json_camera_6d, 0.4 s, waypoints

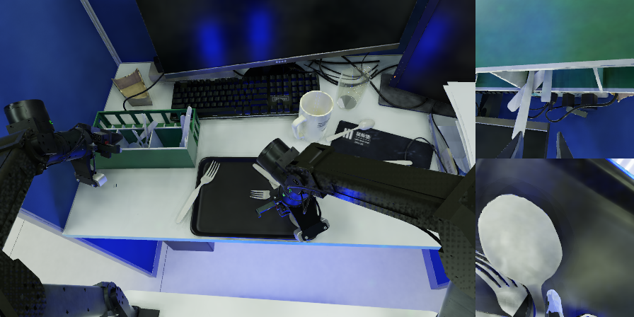R 117 104 730, 0 36 93, -90 42 -16, 9. L -285 -53 708, 40 -22 89, -91 -23 35, 23. Camera 723, -9 -49 -87
{"right": {"position": [0.117, 0.104, 0.730], "rotation": [0.445, 0.836, -0.320, -0.895, 0.417, -0.155], "gripper": 0.009}, "left": {"position": [-0.285, -0.053, 0.708], "rotation": [-0.130, 0.949, 0.288, -0.908, -0.231, 0.350], "gripper": 0.023}}

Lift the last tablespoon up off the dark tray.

{"right": {"position": [0.122, 0.102, 0.682], "rotation": [0.394, 0.578, -0.715, -0.905, 0.378, -0.194], "gripper": 0.000}, "left": {"position": [-0.285, -0.053, 0.709], "rotation": [-0.131, 0.949, 0.288, -0.908, -0.231, 0.350], "gripper": 0.024}}
